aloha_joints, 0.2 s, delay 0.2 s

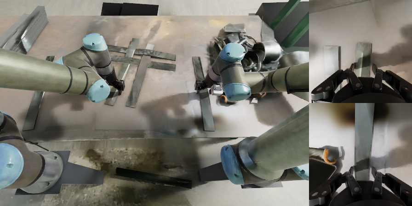R joints 92 -85 143 -157 -91 6, 380 -295 14, 15 0 -99, 5 100 0, 66. L joints 42 -76 128 -143 -91 -34, 393 198 11, 0 0 -100, 23 97 0, 66. Camera -58 -3 655, 50 -2 -87, -2 -100 1
[0.729, -1.333, 2.237, -2.487, -1.582, -0.595, 0.75, 1.608, -1.475, 2.488, -2.745, -1.592, 0.100, 0.75]

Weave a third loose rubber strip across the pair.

[0.729, -1.329, 2.233, -2.487, -1.582, -0.595, 0.54, 1.610, -1.471, 2.487, -2.745, -1.594, 0.105, 0.54]
